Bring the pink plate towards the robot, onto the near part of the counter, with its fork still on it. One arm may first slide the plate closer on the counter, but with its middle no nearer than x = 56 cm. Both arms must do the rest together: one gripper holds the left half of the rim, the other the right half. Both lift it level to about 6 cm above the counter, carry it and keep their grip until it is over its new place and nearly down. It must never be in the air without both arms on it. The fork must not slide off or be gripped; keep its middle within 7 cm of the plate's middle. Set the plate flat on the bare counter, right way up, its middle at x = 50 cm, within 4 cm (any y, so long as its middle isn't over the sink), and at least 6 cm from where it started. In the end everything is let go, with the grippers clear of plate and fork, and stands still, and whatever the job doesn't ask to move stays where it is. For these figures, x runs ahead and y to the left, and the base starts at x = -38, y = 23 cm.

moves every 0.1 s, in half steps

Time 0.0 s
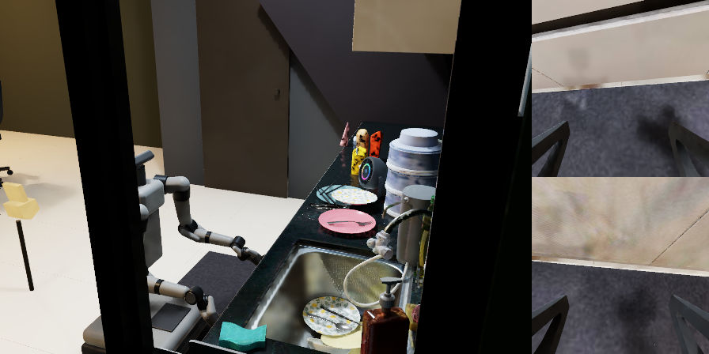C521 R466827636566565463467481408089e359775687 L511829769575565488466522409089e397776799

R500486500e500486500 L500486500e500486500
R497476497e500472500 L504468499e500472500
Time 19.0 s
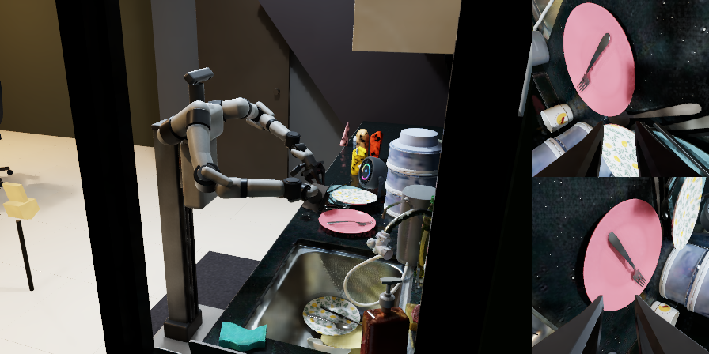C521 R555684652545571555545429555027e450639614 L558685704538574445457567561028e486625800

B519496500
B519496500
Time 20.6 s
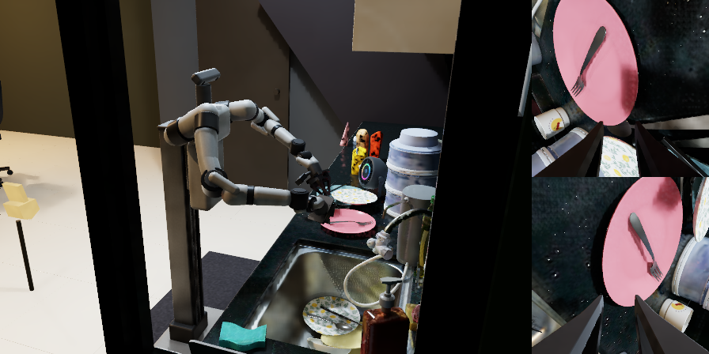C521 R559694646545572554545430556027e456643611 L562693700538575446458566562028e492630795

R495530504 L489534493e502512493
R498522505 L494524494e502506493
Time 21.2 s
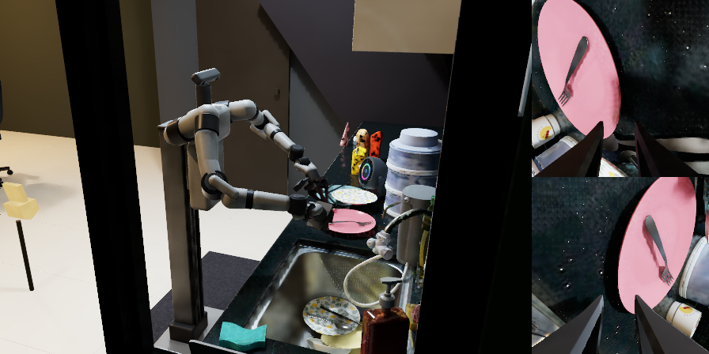C521 R558699646545572554545430555027e456645613 L560699699537575445457566562028e492633794

R506510511 L506510492
R504508511 L503510490
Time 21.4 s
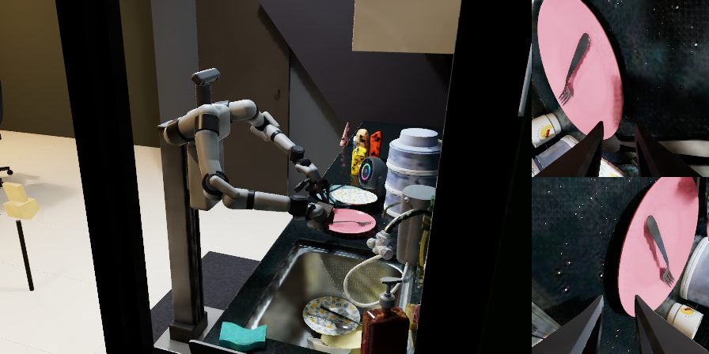C521 R559701647545571554545430555027e456646614 L562700698538574445458567561028e492635793

R503506508 L502506493
R501502504 L499504496
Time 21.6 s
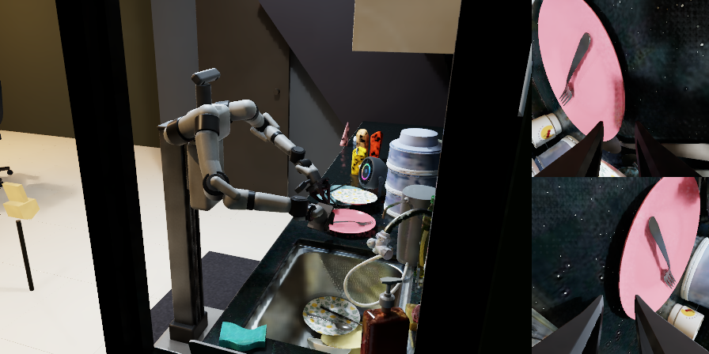C521 R559702647545571554545430555027e457647614 L562700698538574445458567561028e492636792

L497502499
R501496502 L497504499
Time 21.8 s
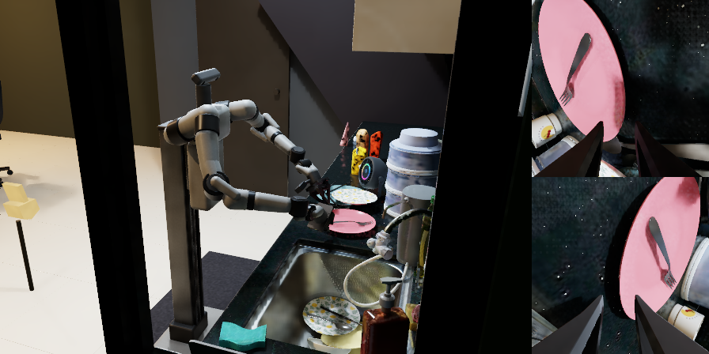C521 R559702647545571554545430555027e457647614 L562700698538574445458567561028e492636792

R501496502 L497504499
L496502499
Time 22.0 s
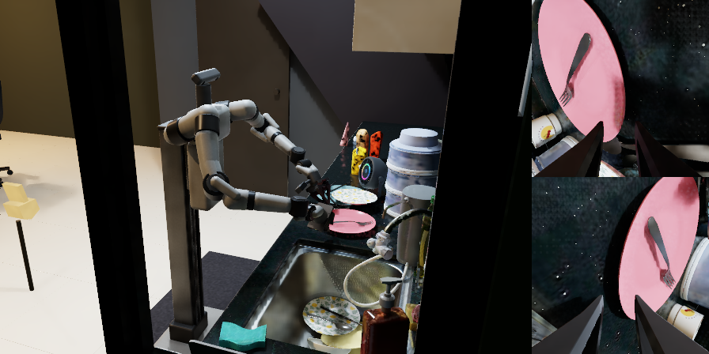C521 R559702647545571554545430555027e457647614 L562701698538574445458567561028e492636792

L496502499
hold
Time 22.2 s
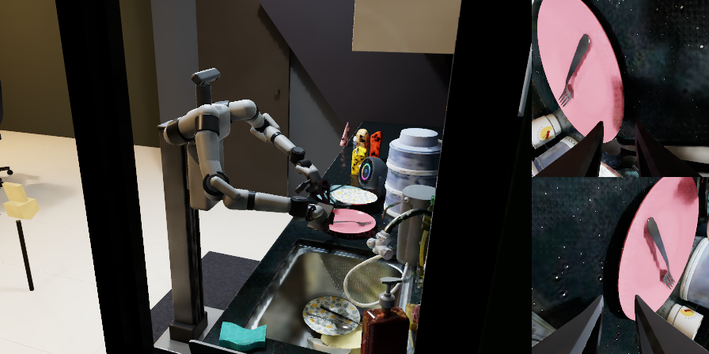C521 R559702647545571554545430555027e457647614 L562701698538574445458567561028e492636792

hold
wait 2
R507508508 L504508492502500499500
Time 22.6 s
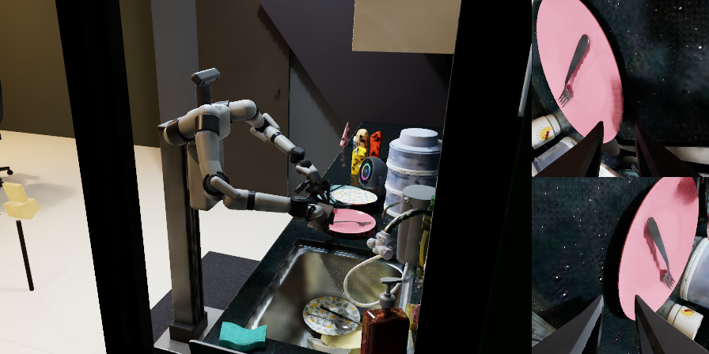C521 R559702647545571554545430555027e457647615 L562702698538574445458567561028e492637792

R512514515 L508516487
R511514519 L507516483
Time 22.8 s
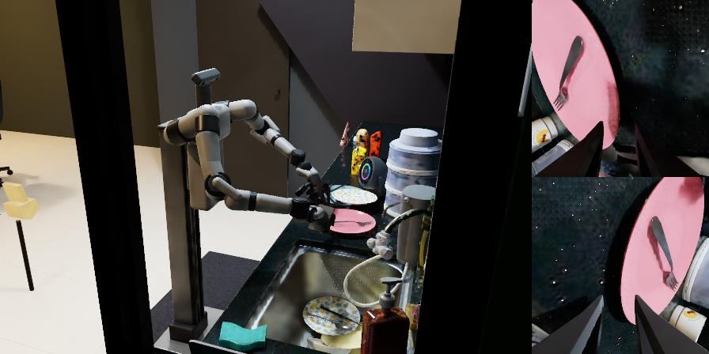C521 R560704649545571554545430555027e458648616 L563704696538575446458566562028e492639790

R507504513 L507504489
R505504509 L506502492
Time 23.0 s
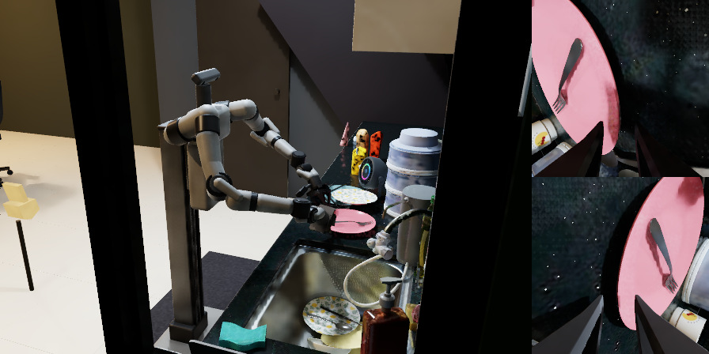C521 R561704650545571554545429555027e459648617 L563705695538575445457566561028e492640790

R507506508 L508504493
R508508510 L507506491
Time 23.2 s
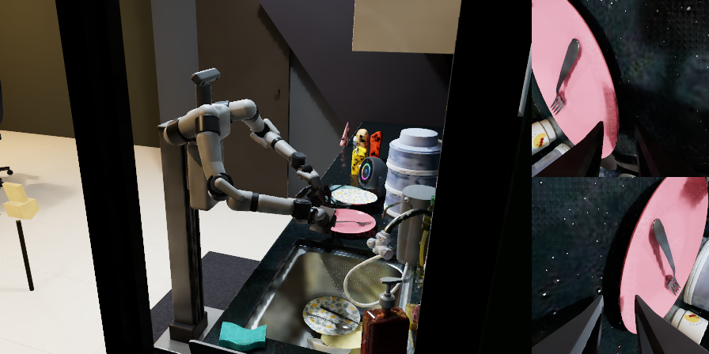C521 R562706650545571554545430555027e460649618 L563706695538575446457566562028e492642789

R508504510 L507504489
R510504509 L507504489
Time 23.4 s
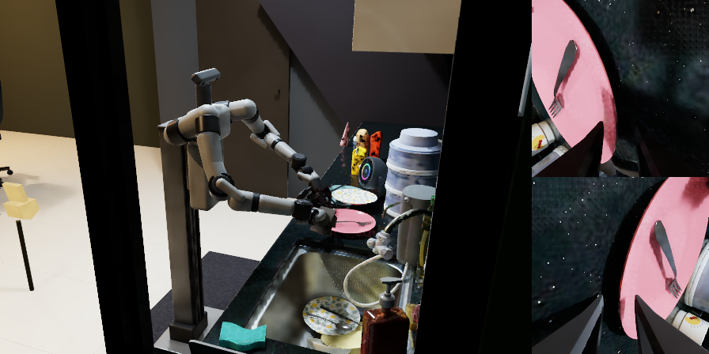C521 R562707651545571554545430555027e461649619 L564708694538575445457566562028e493643788

R509502507 L507502491
R506498504 L507498495
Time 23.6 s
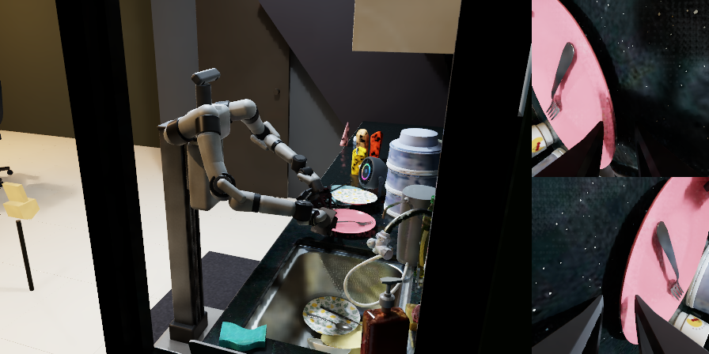C521 R563708652545571554545430555027e462650620 L564709693537575445457566561028e493644787

R503494501 L506492498
R501494497 L504492501
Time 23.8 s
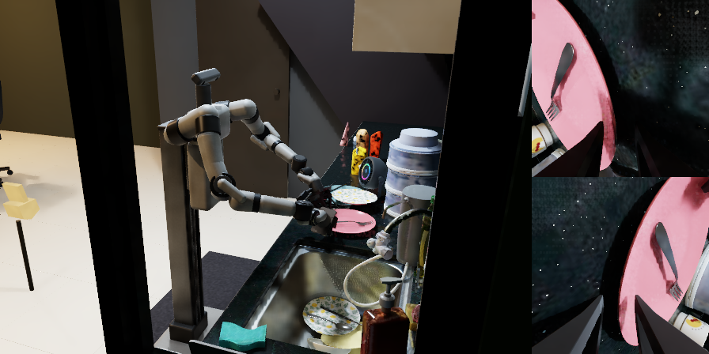C521 R563708652545571554545429555027e462650620 L564709693537575445457566561028e493645787

R501494497 L504492501
R501494497 L504492501
R499496498 L504490501
R499496498 L504492501
L504494499
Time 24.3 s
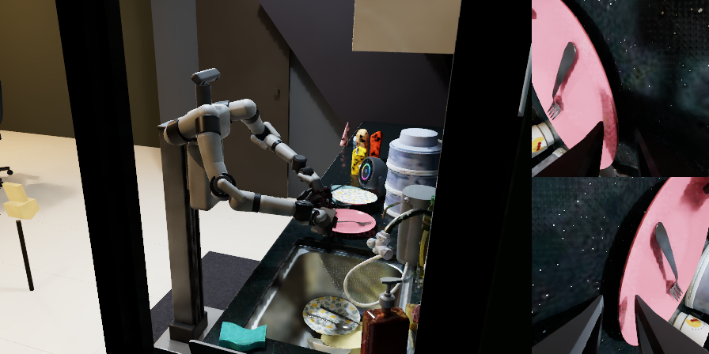C521 R563708652545571554545429555027e462650620 L564708693538575445457566561028e493644787

L502494499
L502496499
L502496499
L502496499
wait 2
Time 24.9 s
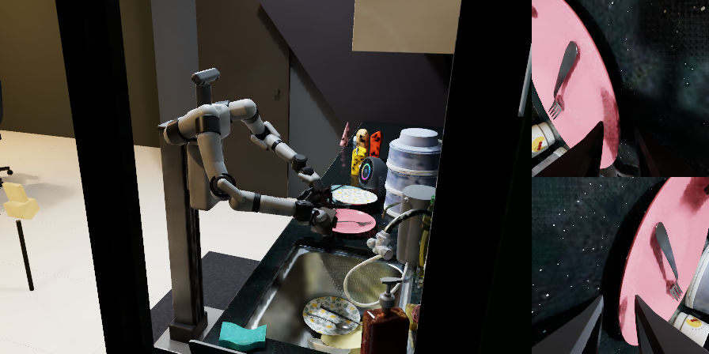C521 R563708652545571554545429555027e462650620 L564708693538575445458566561028e493644787

R500498500500500500472 L500498500499502498472
R500498500500500500472 L500498500499502498472
